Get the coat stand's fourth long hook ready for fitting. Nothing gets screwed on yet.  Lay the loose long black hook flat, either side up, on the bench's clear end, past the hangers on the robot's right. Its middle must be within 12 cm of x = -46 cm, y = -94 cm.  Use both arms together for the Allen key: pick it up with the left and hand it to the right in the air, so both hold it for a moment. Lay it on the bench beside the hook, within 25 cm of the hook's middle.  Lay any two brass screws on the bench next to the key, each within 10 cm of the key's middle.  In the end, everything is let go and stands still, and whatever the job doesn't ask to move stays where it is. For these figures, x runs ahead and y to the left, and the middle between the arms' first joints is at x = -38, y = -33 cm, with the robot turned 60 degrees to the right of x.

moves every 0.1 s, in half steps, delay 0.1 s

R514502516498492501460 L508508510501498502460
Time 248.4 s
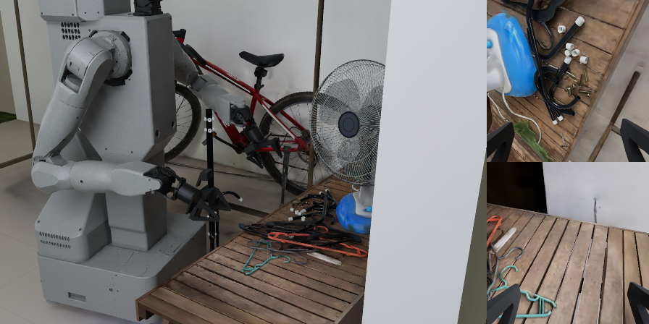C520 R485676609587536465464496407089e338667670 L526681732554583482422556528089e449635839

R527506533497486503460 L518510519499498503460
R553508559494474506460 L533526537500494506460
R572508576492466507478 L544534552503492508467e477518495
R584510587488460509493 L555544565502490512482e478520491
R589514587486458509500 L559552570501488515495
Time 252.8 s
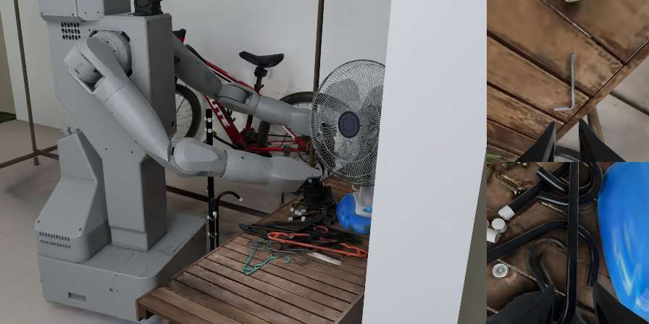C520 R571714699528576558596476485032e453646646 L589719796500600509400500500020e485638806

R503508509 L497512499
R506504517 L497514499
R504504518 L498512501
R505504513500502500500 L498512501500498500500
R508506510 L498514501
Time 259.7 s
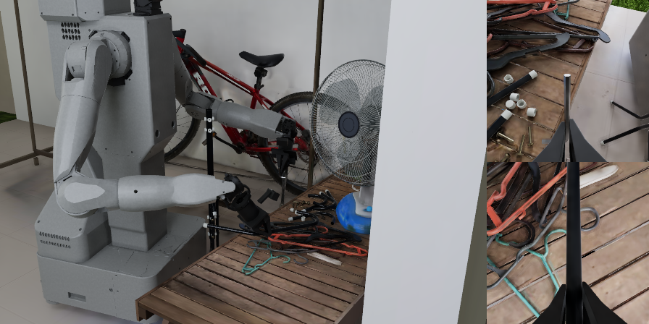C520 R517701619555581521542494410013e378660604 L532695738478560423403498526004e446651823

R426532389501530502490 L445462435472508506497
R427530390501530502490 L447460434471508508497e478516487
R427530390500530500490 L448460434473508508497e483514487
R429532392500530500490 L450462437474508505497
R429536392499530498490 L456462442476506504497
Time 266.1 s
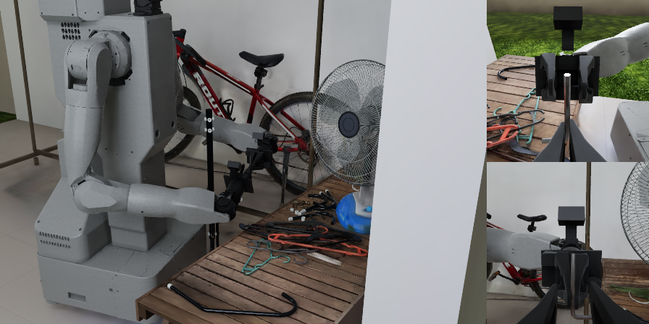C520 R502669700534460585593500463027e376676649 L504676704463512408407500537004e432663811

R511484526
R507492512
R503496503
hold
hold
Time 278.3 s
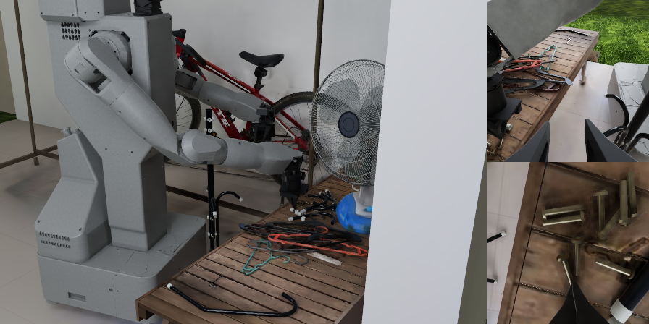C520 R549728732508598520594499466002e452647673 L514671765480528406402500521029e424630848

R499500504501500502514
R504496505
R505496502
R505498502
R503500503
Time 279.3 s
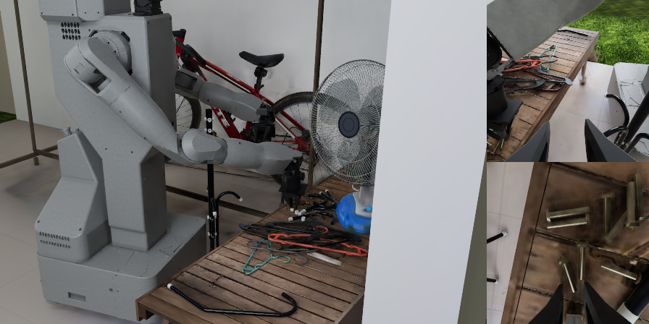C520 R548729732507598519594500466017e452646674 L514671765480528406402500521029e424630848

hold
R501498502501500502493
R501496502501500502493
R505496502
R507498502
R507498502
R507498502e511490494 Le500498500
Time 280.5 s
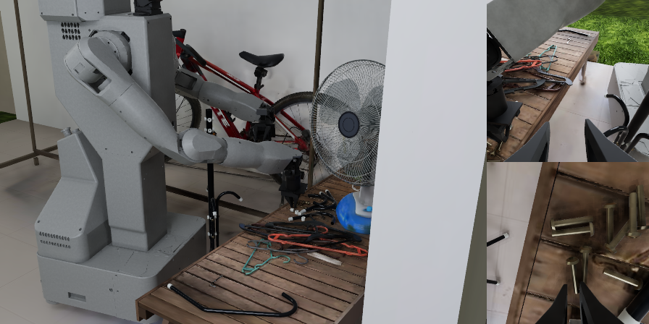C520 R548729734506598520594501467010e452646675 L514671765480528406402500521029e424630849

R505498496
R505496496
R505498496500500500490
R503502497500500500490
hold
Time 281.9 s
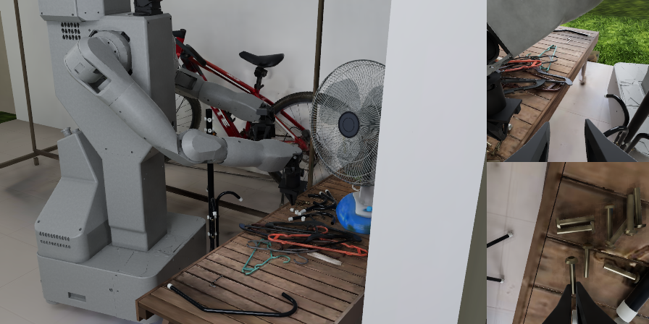C520 R547724734505598520594502467004e451647671 L514671765480528406402500521029e424630849

R474430411503500497496
R468458375502500495496
R451480352501502497496e438536352
R437482344503500497496e424534349
R428484341e411532353
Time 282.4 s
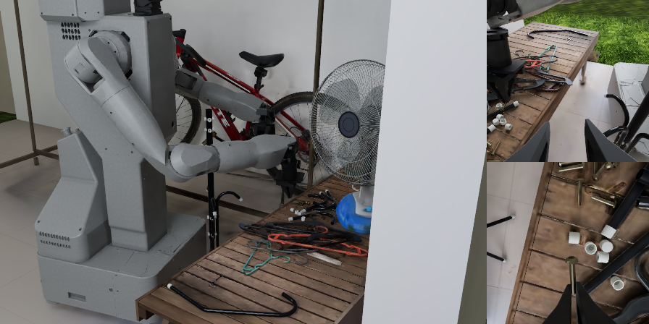C520 R542710715508597522595500467004e445652647 L514671765480528406402500521029e424630849

R421482335e403526354
R419484327504500499496e396518359
R419486321e391512363
R415490318e387506369
R412494319e383500376
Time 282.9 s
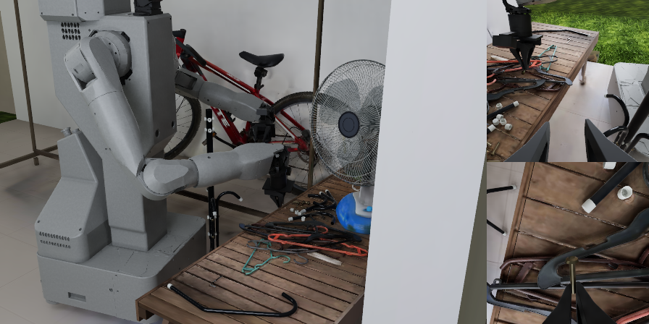C520 R530707687509597524594500467004e429656623 L514671765480528406402500521029e424630849

R412500321e382494385
R412504326e383488393
R414508331e386482403
R415512339e392478413
R418516349e400474423
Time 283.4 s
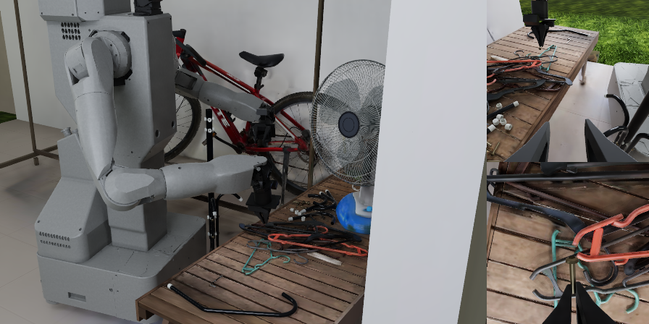C520 R515707652510596524594499467004e408655603 L514671765480528406402500521029e424630849

R422520360497500503496e410470433
R429522373
R435520383497502503496
R436522387
R435526385497502503496
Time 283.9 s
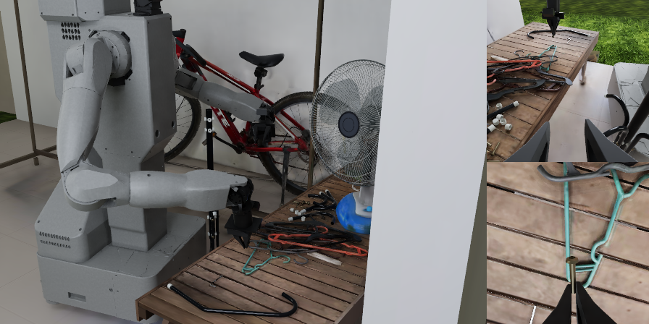C520 R499711619508597523594500467004e389648588 L514671765480528406402500521029e424630849

R439532390495502504496
R445534401495502504496
R461544438
R474554463
R486550490
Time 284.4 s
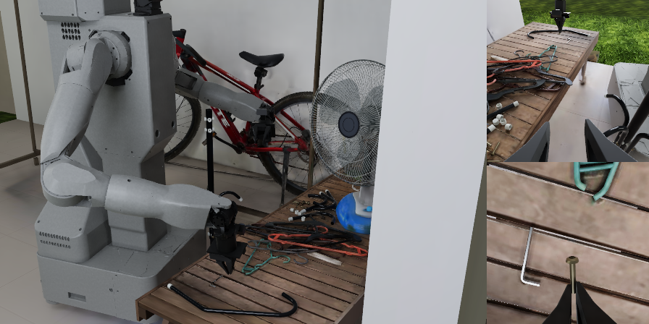C520 R488719594507598518594500465004e378642581 L514671765480528406402500521029e424630849

R492544507
R499530515
R503518514
R503508509
R502502506
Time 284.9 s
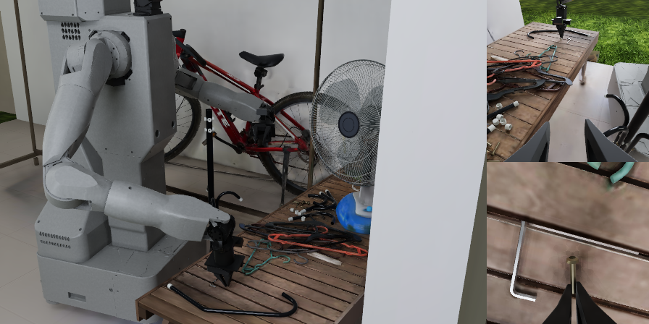C520 R486728593507598519594501465004e378644583 L514671765480528406402500521029e424630849

R503498508
R503498508
R501498508
R501498508
R502500506
R501500504
R499500504
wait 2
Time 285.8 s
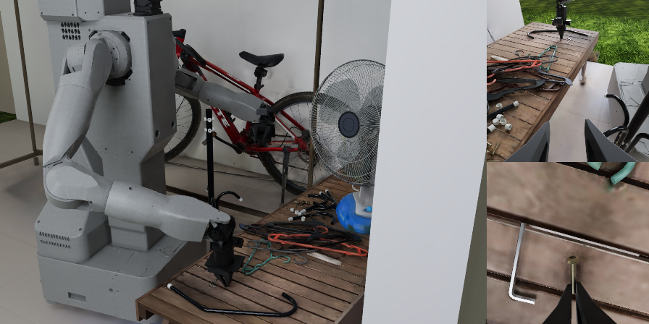C520 R487728593507598520594501465004e379644584 L514671765480528406402500521029e424630849

hold
hold
R499494498498500501516
R499490498498500501516
R501460497500500500512
R501436497
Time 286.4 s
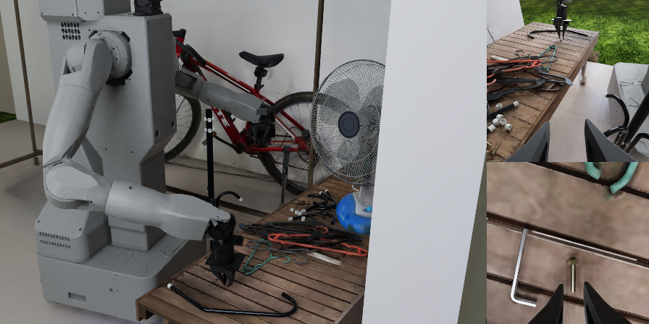C520 R487727595507598520594500466018e379644583 L514671765480528406402500521029e424630849

R516412522502500499500
R533402545503502497500
R555426587506500494500
R569454615508498493500
R571476634509498495500
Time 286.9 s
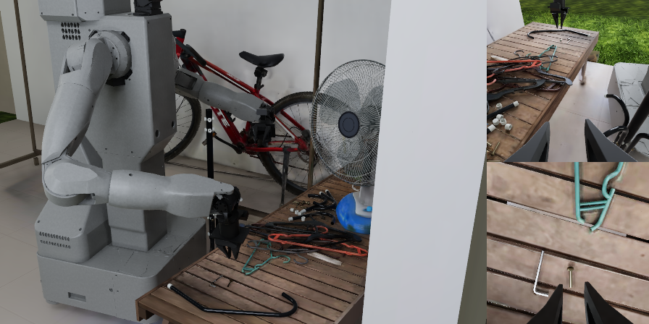C520 R492709606508597522594500465018e381642582 L514671765480528406402500521029e424630849

R571482638509498495500
R571480632509498495500
R573480627509500495500
R576482628508500493500
R573486627506502494500
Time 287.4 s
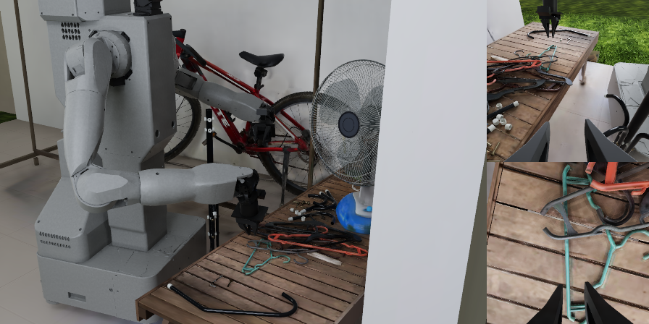C520 R507706639510595529594500466018e397653596 L514671765480528406402500521029e424630849

R569492632505502496500
R567496633506500498500
R571498632506500498500e572530600
R572500629505502496500e568528607
R569508639506504498500e568522614
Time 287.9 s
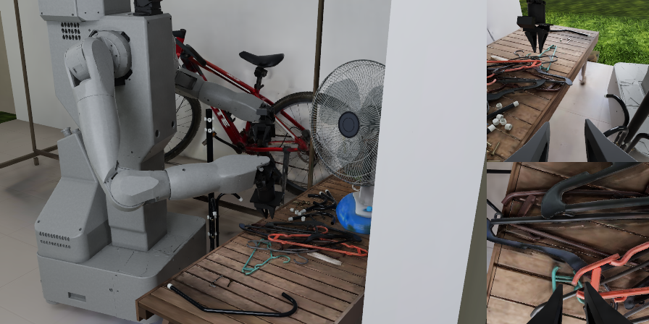C520 R522707669513594532594499465018e414660615 L514671765480528406402500521029e424630849

R570512647506502498500e573514620
R570514653504502499500e573508627
R571516657e574500635
R572522659502504499500e574490641
R573528661e574480648
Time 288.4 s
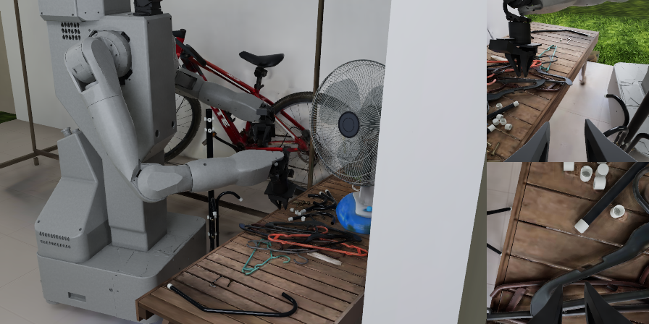C520 R536712697514593534593500462018e427662639 L514671765480528406402500521029e424630849

R566528655503504501500e570472641
R562530650e568464637
R552524628501504502500e561460616
R544520612e555458599
R530510578e541466566
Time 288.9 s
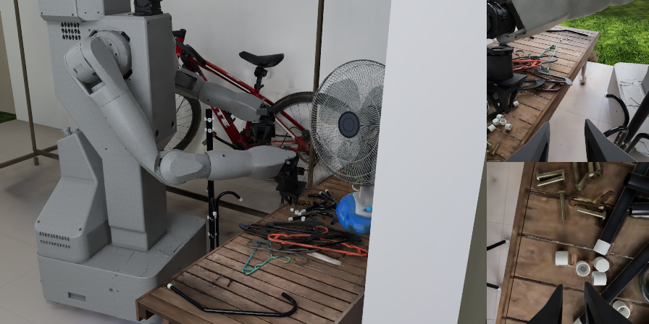C520 R548720722515593533591500459018e439658662 L514671765480528406402500521029e424630849

R519500546
R511496513
R508502493
R505500490
R504500492
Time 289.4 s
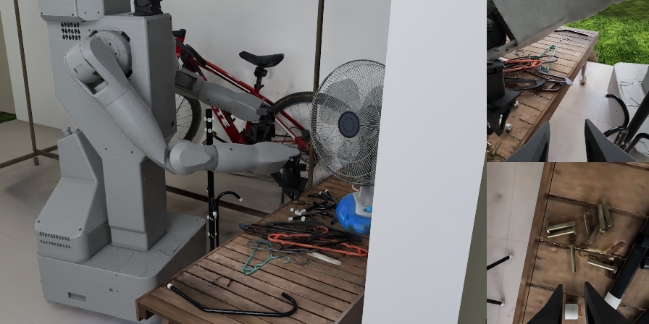C520 R550720733514593535591501460018e444653672 L514671765480528406402500521029e424630849

R505498492
R505498492
R504498494
R502500495
hold
hold
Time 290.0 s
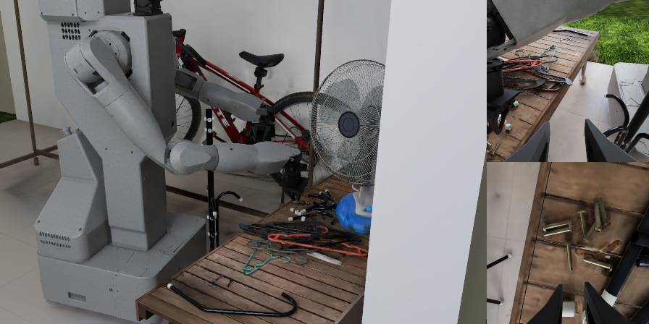C520 R551720733515593534591501459018e444653672 L514671765480528406402500521029e424630849

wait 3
R499504504
R499508509
R499508509
R498508511
R498508518
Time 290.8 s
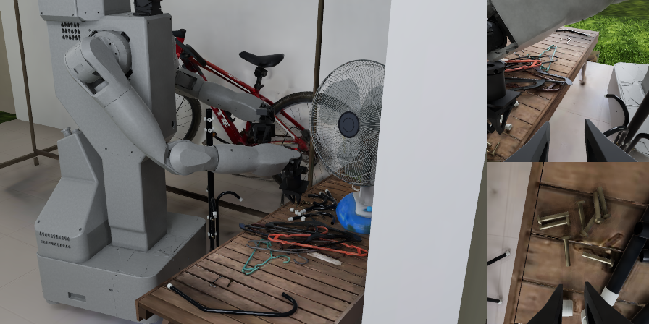C520 R551723731514593533591501459018e444653672 L514671765480528406402500521029e424630849

R499506520e508494497
R498506518e509494495
R502506510
R504504505
R501508508
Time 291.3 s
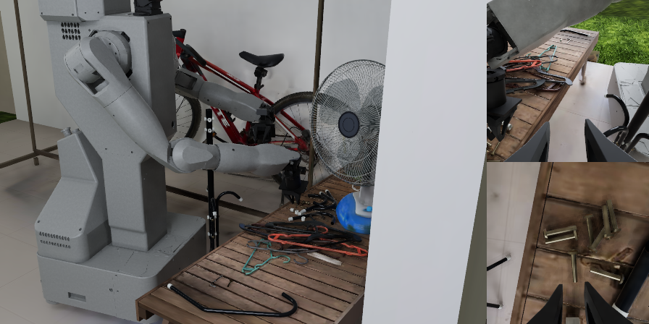C520 R550725734514593534591501459018e445652673 L514671765480528406402500521029e424630849

R498512511
R498508511
R498506511e509494495
R500510511e510492492
R501508502
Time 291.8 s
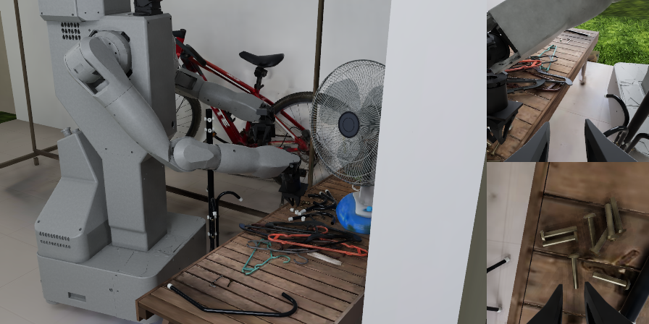C520 R550727736514593534591501459018e446651673 L514671765480528406402500521029e424630849

R504506499
R503506501
R501506504
R501508502
R500500500
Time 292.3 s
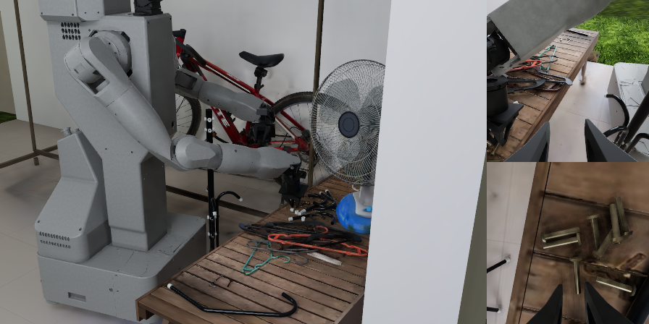C520 R550729736514593535591502459018e447650673 L514671765480528406402500521029e424630849

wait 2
R499500504
R498502505
R498500505
R499502504
R501502504e509494497 Le500498500
R502504506
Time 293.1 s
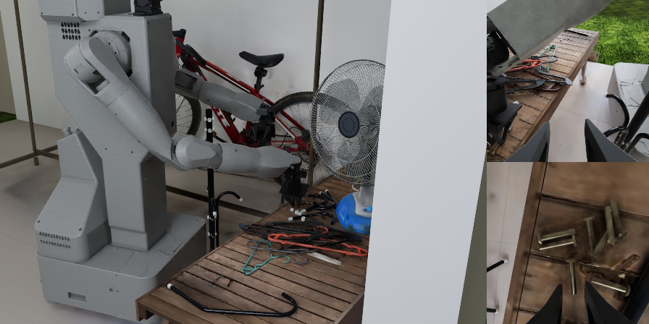C520 R551728736515593534591500459019e448650673 L514671765480528406402500521029e424630849

R499506504
R501506502
R500506500
R500504500
R501504497
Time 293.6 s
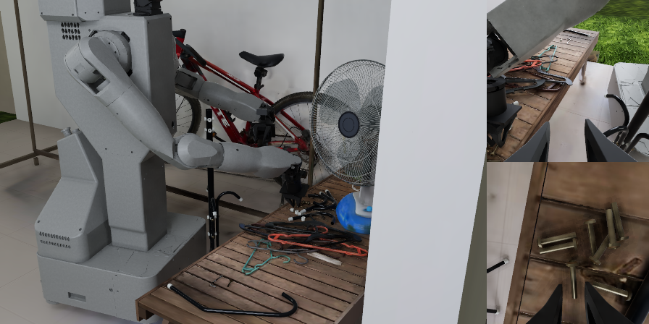C520 R551729736514593534591501459019e449649673 L514671765480528406402500521029e424630849

R501504497
R501504497
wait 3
R501502497501500502481
R501504497501500502481
R503504497499500498494
R503504497
hold
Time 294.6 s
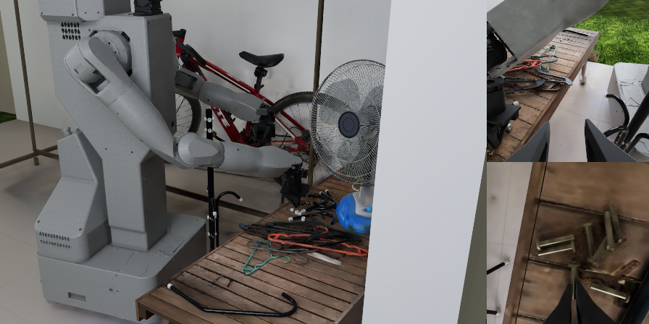C520 R552729736514593535591501459004e449649673 L514671765480528406402500521029e424630849

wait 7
R497480499
R497458499
R490428478
R486410454
R466430412502504495497
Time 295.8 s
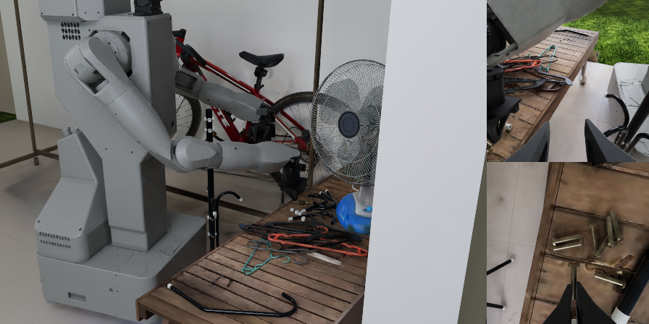C520 R549719736514592536592502460004e446652667 L514671765480528406402500521029e424630849

R448462380504504494497
R425484363503504497497e414544357
R412488351504504499497e403540354
R408480346504504499497e393532356
R405474343505506496497e383526359
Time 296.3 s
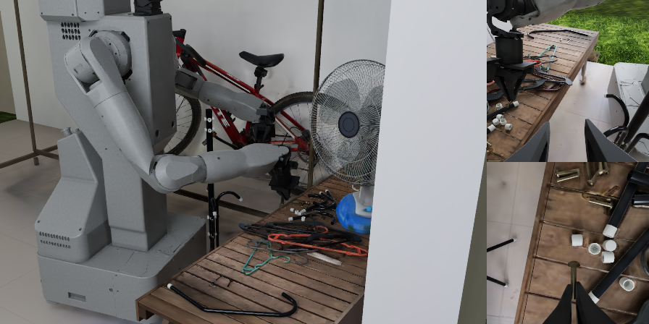C520 R539711715517591537591500459004e434659642 L514671765480528406402500521029e424630849

R401476336503506497497e374518363
R394482330504506499497e366512365
R387488328502506499497e360504372
R387492328502506499497e359496379
R386494331e358488388
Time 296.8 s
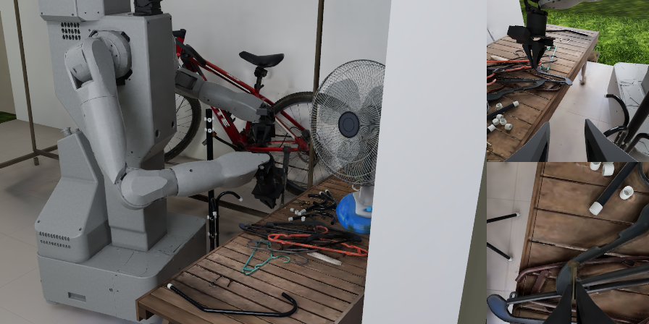C520 R523708687521590539589499455004e413662620 L514671765480528406402500521029e424630849

R385498335500506500497e358480394
R386504337498506501497e361472403
R386508343497506503497e364466413
R389514351497506503497e372460421
R394518360497506503497e381454430
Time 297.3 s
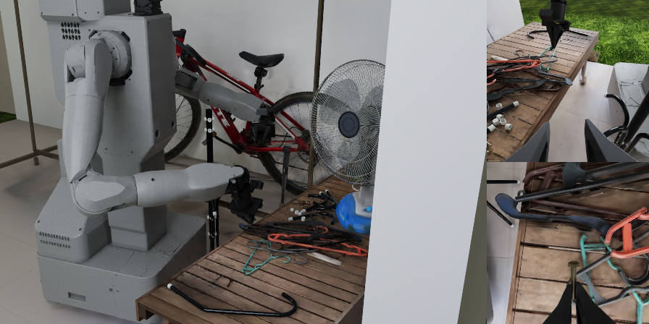C520 R503708655523589539587499451004e387658602 L514671765480528406402500521029e424630849

R399522373496506506497e393452439
R406524381494506506497
R414524391496506506497
R418524398496506506497
R424530406494506506497
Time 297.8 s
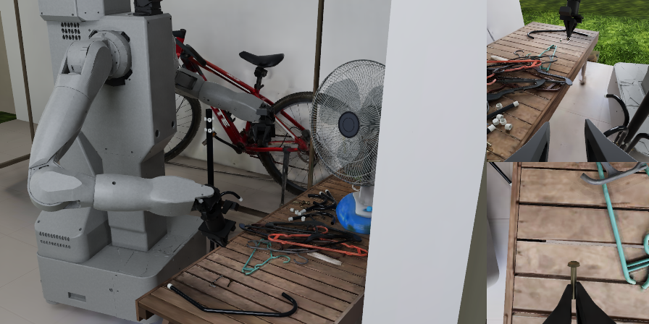C520 R481713624522591535584500446004e364648589 L514671765480528406402500521029e424630849

R430534417496506506497
R449544442497504503497
R466554465
R484548486
R497538503
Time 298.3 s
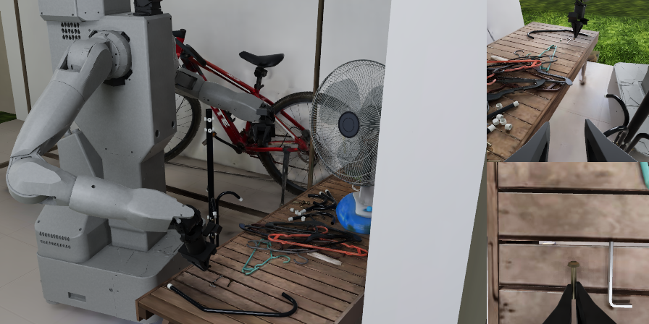C520 R469724606521593530582500443004e354641585 L514671765480528406402500521029e424630849

R503524509
R508512505
R510502503
R504502501
R503502503
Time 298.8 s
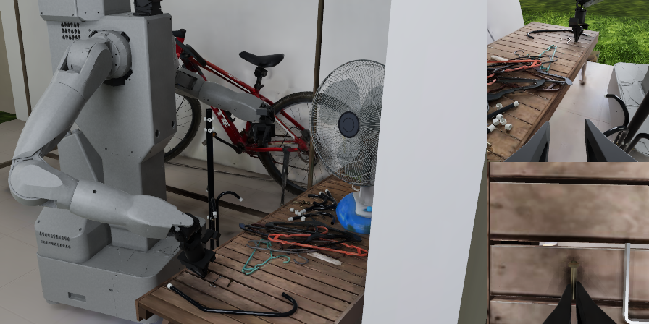C520 R468729608521593532583501444004e354643587 L514671765480528406402500521029e424630849

R505500502
R504500501
R505500502
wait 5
R498494501501502502515
R497490499501502502515
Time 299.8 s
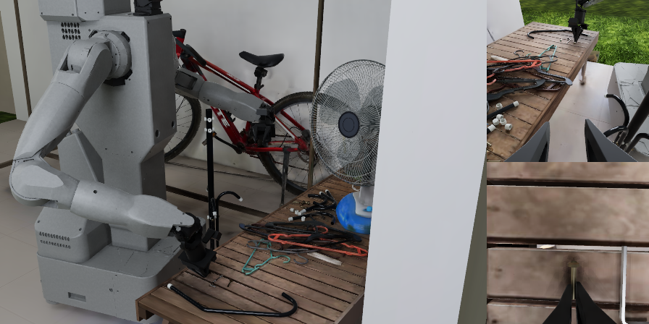C520 R469729608521593531582500443005e354643587 L514671765480528406402500521029e424630849

R499458496500500500511
R498430494
R486406484
R473400465
R459422464
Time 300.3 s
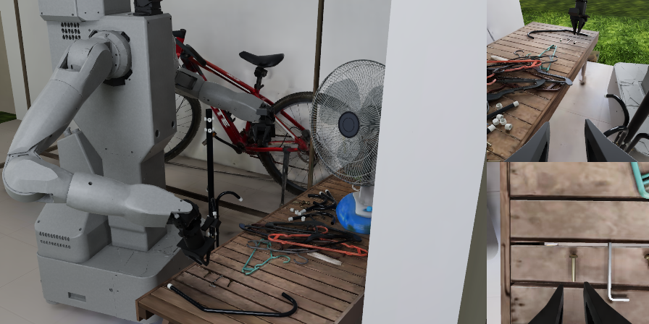C520 R468715607522592531582500442017e351638583 L514671765480528406402500521029e424630849

R453446470
R462468482
R469480490
R485488499
R494492502
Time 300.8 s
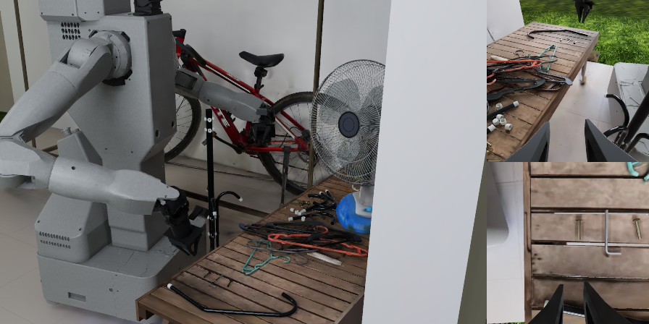C520 R459705600520593531582501442017e344626576 L514671765480528406402500521029e424630849

R502492499
R502492499
R503494501
hold
hold
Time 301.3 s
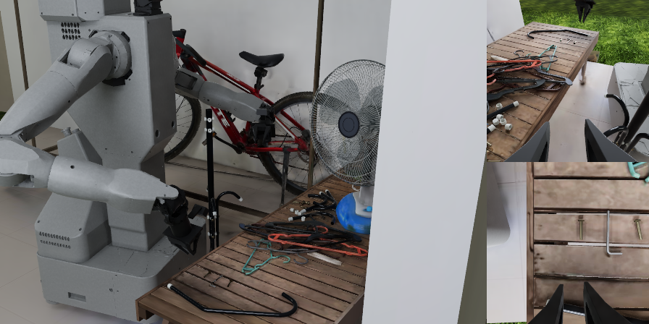C520 R459704600520593531582501443017e344625576 L514671765480528406402500521029e424630849

hold
hold
hold
hold
hold
